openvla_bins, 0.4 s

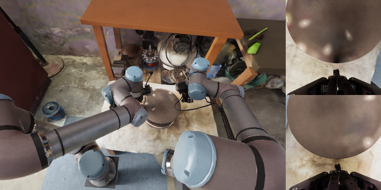R 256 34 944, -3 57 82, -21 -81 55, 0. L -36 81 906, 0 57 82, 21 81 -56, 0. Camera 951, 2 -57 -82

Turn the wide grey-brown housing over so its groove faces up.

130 127 130 99 123 155 93 127 130 127 76 156 131 94
